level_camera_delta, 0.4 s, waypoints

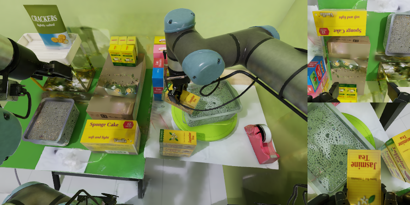R 84 527 354, 10 99 -5, -54 1 -84, 53. L -307 352 319, 2 89 45, -100 0 5, 87. Camera 771, -4 85 53, 100 4 0

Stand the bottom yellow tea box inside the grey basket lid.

R573505502500449499499 L500500500500500500501
